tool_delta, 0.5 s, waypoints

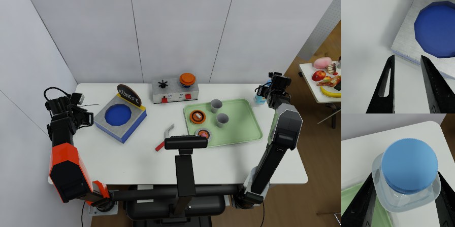R 510 823 668, 21 60 77, 97 0 -26, 56. L -352 759 467, 7 71 70, 99 0 -11, 29. Camera 955, 1 85 53, 100 -1 0

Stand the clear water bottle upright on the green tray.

R470443462511500492479 L500500500500500500499
